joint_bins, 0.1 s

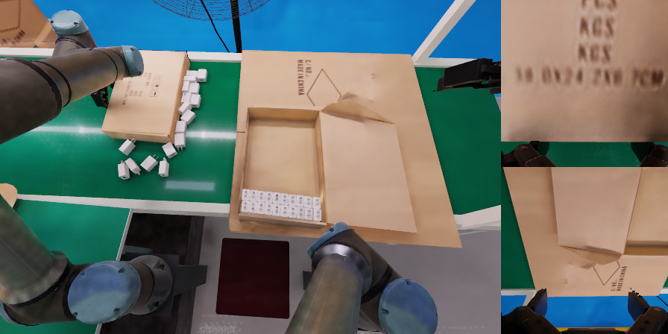R joints 46 -127 111 -95 -70 -40, 377 -356 427, 48 2 -87, -1 100 2, 88. L joints 97 -57 95 -129 -80 -84, 616 562 34, -1 18 -98, -100 -3 1, 88. Camera 70 -6 778, 37 4 -93, 6 -100 -2

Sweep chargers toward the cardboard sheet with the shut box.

128 128 128 128 128 128 255 125 127 130 128 128 124 255
